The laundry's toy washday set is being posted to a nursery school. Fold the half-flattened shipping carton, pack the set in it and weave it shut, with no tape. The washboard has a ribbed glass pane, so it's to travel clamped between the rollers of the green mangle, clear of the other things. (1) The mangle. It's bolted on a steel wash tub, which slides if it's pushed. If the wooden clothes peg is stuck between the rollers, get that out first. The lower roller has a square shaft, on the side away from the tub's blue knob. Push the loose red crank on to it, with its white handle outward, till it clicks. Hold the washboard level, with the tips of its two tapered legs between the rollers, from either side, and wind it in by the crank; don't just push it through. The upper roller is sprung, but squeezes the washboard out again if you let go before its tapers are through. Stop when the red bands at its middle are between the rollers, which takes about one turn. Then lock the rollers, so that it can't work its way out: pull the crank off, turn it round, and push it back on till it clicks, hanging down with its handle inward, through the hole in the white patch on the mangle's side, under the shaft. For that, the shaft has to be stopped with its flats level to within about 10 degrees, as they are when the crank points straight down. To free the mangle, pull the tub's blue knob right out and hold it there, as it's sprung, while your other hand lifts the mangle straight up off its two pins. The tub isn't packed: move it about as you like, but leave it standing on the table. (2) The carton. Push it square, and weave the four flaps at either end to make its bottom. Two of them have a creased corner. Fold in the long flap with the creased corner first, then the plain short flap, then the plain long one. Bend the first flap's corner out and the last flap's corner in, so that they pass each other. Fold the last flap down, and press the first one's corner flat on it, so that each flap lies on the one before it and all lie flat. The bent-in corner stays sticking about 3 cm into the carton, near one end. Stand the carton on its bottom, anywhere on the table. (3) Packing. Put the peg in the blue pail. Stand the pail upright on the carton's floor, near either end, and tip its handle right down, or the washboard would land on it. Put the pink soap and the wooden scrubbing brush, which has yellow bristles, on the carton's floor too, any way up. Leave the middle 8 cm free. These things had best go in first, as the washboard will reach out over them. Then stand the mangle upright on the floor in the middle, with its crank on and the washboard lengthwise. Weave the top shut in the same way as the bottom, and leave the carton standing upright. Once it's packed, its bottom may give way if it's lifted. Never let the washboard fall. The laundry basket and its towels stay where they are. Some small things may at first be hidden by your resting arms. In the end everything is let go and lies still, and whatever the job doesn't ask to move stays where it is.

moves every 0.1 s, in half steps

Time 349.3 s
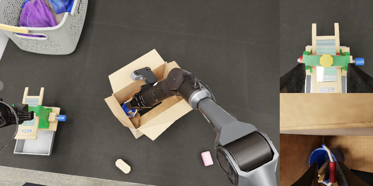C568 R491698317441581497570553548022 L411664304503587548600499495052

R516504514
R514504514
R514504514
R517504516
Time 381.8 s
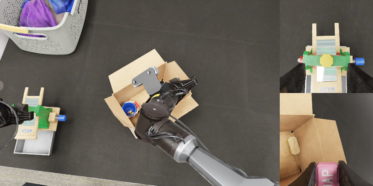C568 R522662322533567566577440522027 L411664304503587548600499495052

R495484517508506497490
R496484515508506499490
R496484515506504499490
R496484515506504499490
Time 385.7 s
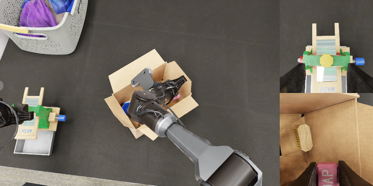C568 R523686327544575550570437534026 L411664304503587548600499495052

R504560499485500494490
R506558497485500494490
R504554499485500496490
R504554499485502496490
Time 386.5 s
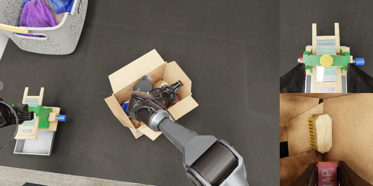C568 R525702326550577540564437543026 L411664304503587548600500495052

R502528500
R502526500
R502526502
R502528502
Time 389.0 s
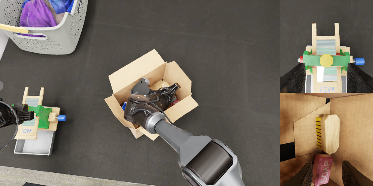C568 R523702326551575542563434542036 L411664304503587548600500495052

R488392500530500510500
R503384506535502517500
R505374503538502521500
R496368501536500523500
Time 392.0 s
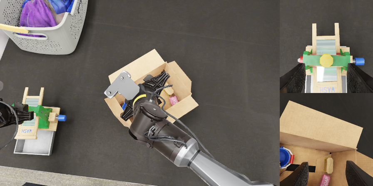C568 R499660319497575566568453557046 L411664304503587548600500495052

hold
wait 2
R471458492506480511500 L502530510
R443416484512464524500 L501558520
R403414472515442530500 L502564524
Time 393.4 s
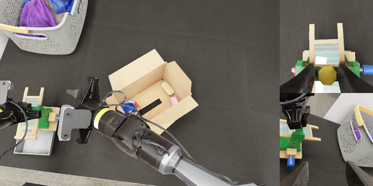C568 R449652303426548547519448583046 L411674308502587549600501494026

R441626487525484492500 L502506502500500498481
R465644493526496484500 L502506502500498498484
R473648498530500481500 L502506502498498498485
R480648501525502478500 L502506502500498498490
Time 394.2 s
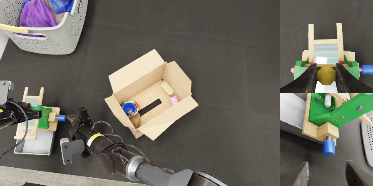C568 R441692300433552552503432573046 L411674308502587549600501494022

R495492507 L502506502
R495494507 L500506502
R495494507 L500506500
R497494505 L502504502
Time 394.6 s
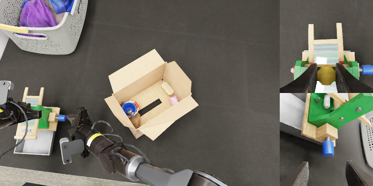C568 R441692300432552552503431573046 L411674308503587549600501494022

R497496505 L502504502
R497496505 L500506500
R497496505 L500506500
R497496505 L502506502
R497496505 L502504502
R497496505 L502504502
R497496505 L500506500
R497496507 L500506500
R497496505 L500506500
R497498505 L502504502
R498498502 L502506502
R498498502 L502506500
R498498502 L500504502
R499498504 L500506500
R499500504 L500504500
L502504502
L502506502
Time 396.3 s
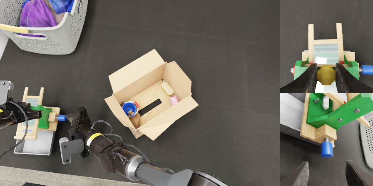C568 R441691300432552552504431573046 L411674308503587549600500494022

L502504502
R484508513 L500504500
R473518520 L500506500
R469524523 L500504502
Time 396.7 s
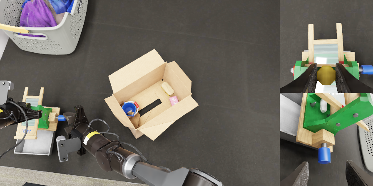C568 R437692302431550553505430572046 L411674308503587549600500494022

R475526520 L502504502
R488522512 L502504502
R492520511 L500504500
R492518511 L500506500
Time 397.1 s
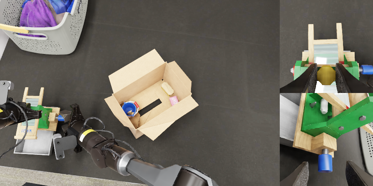C568 R434694304431550553504430571046 L411674308503587549600500494022

R492518511 L500506500
R492518511 L502504502
R493518509 L502504502
R493516509 L500504500
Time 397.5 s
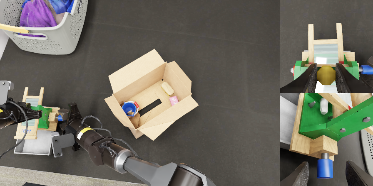C568 R432695305431550553504430571046 L411674308503587549600500494022

R493516509 L500504502
R497514507498500498495 L502506500
R501512504498500498495 L502506500
R502510502 L500506500
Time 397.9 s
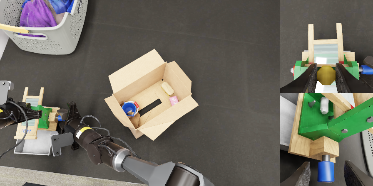C568 R431697306432550553504430571042 L411674308503587549600500494022

R503508504 L500504502
R503508504 L500504500
R503508504 L502506500
R502508502498500498490 L502506502
R502506502498500498490 L500504502
R502506502498500498482 L500504500
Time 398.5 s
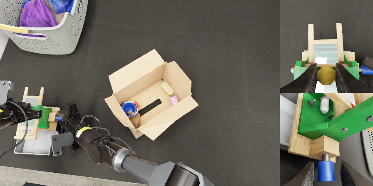C568 R431697306432550553504430571033 L411674308503587549600500494022

R502506502498500498486 L500504500
R502506500498500498493 L502506502
L502506500
L500504500
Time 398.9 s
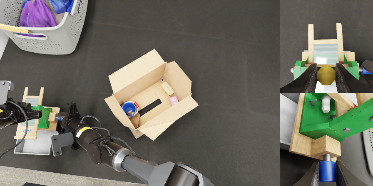C568 R431697306432550553503430571019 L411674308503587549600500494022

L500504500
R502502502498500500491 L500506500
R502502502498500500491 L502506500
R502502502496502501491 L502504500
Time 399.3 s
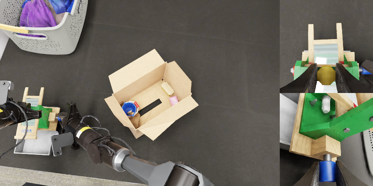C568 R431697306432550553503430571019 L411674308503587549600500494022

L500504500
L500504500
L500504500
L502506500
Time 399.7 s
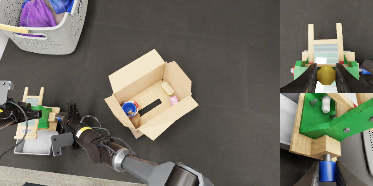C568 R431697306432551553503430571019 L411674308503587549600500494022

L502506500
L502504500
L500504500
L500504500
L500504500
L502504500
L502504500
L502504500
L500504500
L500504500
R510502500 L500504500
R518502499 L500504500
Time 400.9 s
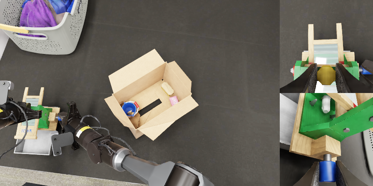C568 R431697306432551553503430571019 L411674308503587550600500494022

R526504498 L502504500
R530504499 L502504500
R528504498 L500504500
R526504498 L500504500
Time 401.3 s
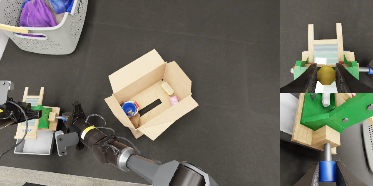C568 R435697306432551552503430572019 L411674308503587550600500494022

R518504499 L500504500
R512504498 L500504500
R512504498 L500496500
R512502498 L498486500
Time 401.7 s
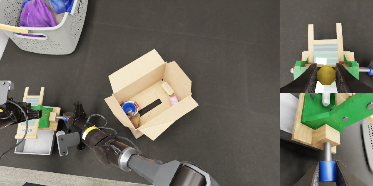C568 R435697306431550552504430572019 L411674308503587550600500494022

R512502498 L498478500
R510504498 L498470498
R510504500 L498458500
R508502501 L498450500
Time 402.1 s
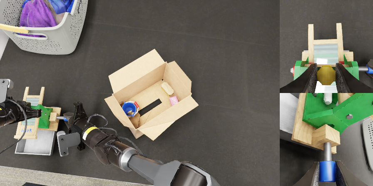C568 R436697306431551552504430572019 L411672308504588548600499493022

R508502501 L498446500
R508504501 L496444501
R508502501 L494446501
R508502501 L494454503505498503490
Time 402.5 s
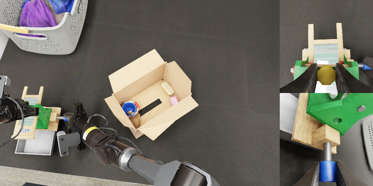C568 R436697306431551552503430572019 L412668307505589545600498493022

R508502501 L493454505507498503490
R508502501 L493452507509498503490
R508504501 L493450507509498503490
R508502501 L493450507511498504490
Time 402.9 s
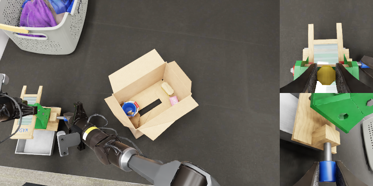C568 R436697306431551552503430572019 L412666307505590544600498493022

R508502501 L493450507511498504490
R508502501 L493454507511498504490
R508504501 L493460507509498503490
R508502501 L493464507509498503490
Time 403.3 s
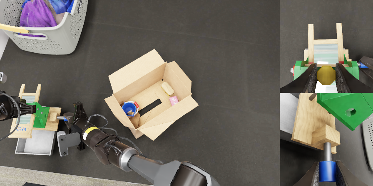C568 R436697306431551552503430572019 L412664307505589545600498493022

R508502501 L493466507509498503490
R508502501 L493468507510498502490
R508504501 L493470507510498502490
R508504501 L495470507511498504490
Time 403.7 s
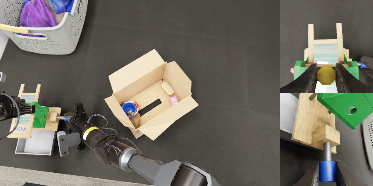C568 R436697306431551552504431572019 L412663307505589544600498493022

R506502501 L495470509510498502490
R506502499 L495470509510498502490
R506502499 L493470507509498505490
R506502501 L495470507509498505490
R506502501 L493470507510498502490
R506502501 L495470509510498502490
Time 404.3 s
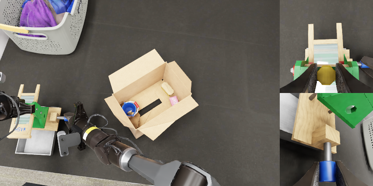C568 R436697306432551552504431572019 L411663307504589544600498494022

R506504499 L495470509510498502490
R506502501 L497468509510498502490
R506502501 L495470509510500502490
R504502501 L495470509510498502490
R504502501 L495470509510498502490
R504502501 L497470509510498502490
R504502501 L495470509510500502490
R504502501 L495470509510498502490
R504502501 L495470509510498502490
R504502499 L497470509510500502490
R504502501 L495470509510500502490
R504502501 L495470509510500502490
L497470509510500502490
L497470509510498502490
L497470509510498502490
L497470509510498502490
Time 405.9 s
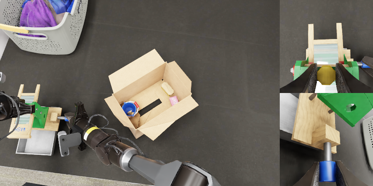C568 R437697306432551552504431572019 L411663307504589544600498494022

L495470509510498502490
L495470509510498502490
L495470509510498502490
R488500502 L495470509510498502490
R478500501 L495470509510498502490
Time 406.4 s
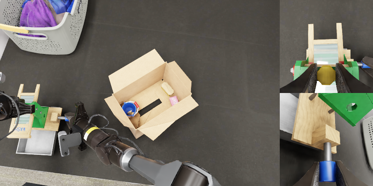C568 R436697306432551552504431572019 L411663307504589545600498494022

R474500502 L495472509509498503490
R476500502 L497480507507500503490
R482500501502500500514 L496490503
R488500502502500500514 L498494500
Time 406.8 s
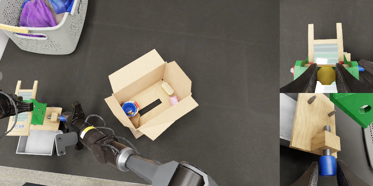C568 R434697306432552553504432573023 L411660308504588548600499495022

R490498500504498499509 L498496500
R483494495508494499500 L498496500
R480490489508492499500 L498496500
R478490487508492499500 L498496500
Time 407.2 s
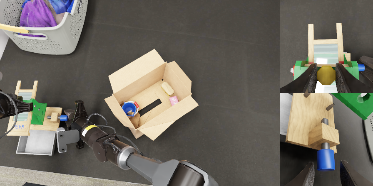C568 R436699308434553553507434575032 L411660308503588548600499495022

R478490489510492498513 L498496500
R478488489510492498513 L498496500
R478488489510492498506
R478488489510492498500
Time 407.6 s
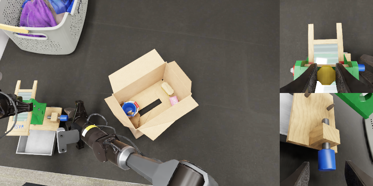C568 R436699308434553553507434575044 L411660308503588548600499494022

R478488489510492498500
R478488489510492498500
R487476482510492500500
R496464472510492498500
R514438457510492498500
R524412448512492500500
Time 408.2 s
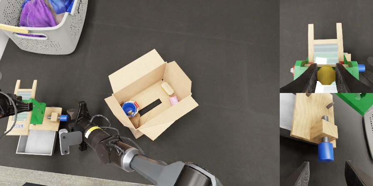C568 R440695305434554553507435575044 L411660308503587548600500494022

R537386452507494507490 L500480500
R542368455502494512490 L500458500
R554368459490496516481 L506436499504502499490
R567376463482496515481 L512426498508502501490
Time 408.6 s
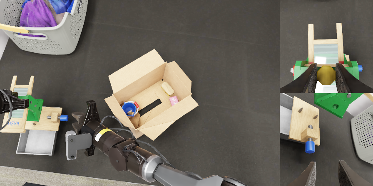C568 R450675299431552551512439578023 L411652309503586550600501493022

R590404464475500510482 L524416498520506501490
R605430462473502506486 L534410499533510501490
R615454456470504503490 L549410503536516500490
R621468455467508499500 L557412505538522498490
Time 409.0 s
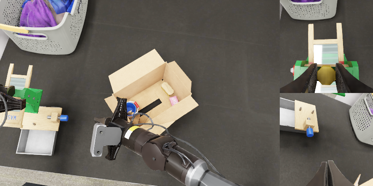C568 R470664295431558544521458588000 L417638308506578563599504486022

R623474457471510498500 L576426511532528497490
R625476459471512498500 L591438512528534496490
R625476461476516500500 L605460512519538493490
R625476461476520500500 L607474512515538494490
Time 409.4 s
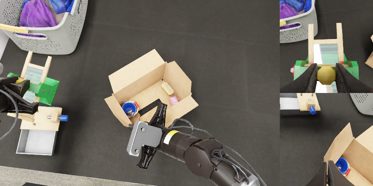C568 R494660289436566540534477591000 L431629308520569569594507467022

R628476462478524501500 L611484511511538492490
R628478462480528501500 L615490513507538493490
R628478464482532501500 L616492515505536493490
R628480466484538500500 L615492513503536491490
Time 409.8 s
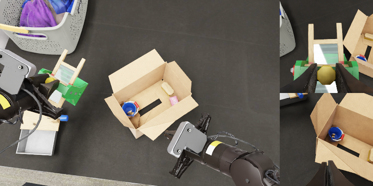C568 R518657283443570543554493584000 L449629309536568565584506447022

R633480468486544502500 L615492513503534491490
R633480468486550502500 L617492512505532491490
R633478468486558502500 L619492510505530491490
R635478467486562502500 L619492510505528491490
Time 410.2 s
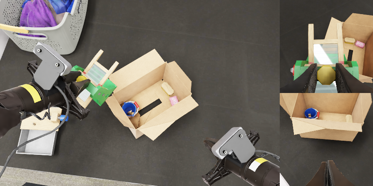C568 R542654277458574553581504558000 L467629310548567557573505432022

R635480469500568498500 L617492510505526491490
R633478472515568494500 L617494508503524491490
R584482483515542492500 L615502509503522491490
R538486494511514490500 L614510507501520492490
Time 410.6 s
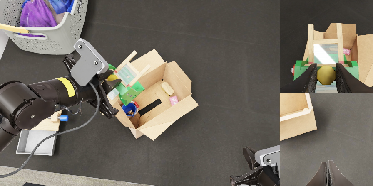C568 R561651273481571567597504523000 L484630311556566549563505422022

R504490501505494491500 L604530506495518497490
R497492505505490491500 L596546506492516501490
R497492505505490491500 L563532503494510501490
R497490505505490491500 L537512502
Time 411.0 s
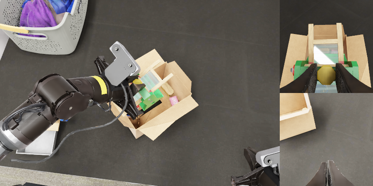C568 R562652272482572567597504522000 L497638312558570541556503417022

R497490505507490491500 L516494502
R497490505507490491500 L512486502503500493490
R497490507505490491500 L510488502503500493490
R497488507505490491500 L510488500503500493490
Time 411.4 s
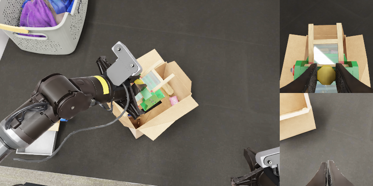C568 R562652272482572567597504522000 L497638312558570541556503417022

R497488507505490491500 L510490502501500494490
R497488507505490491500 L510490502501500494490
R497488507505490491500 L510490502503500493490
R499488508507490491500 L510490500501500494490
R499488508507490491500 L510492500501500494490
R497488507505490491500 L510492500501500494490
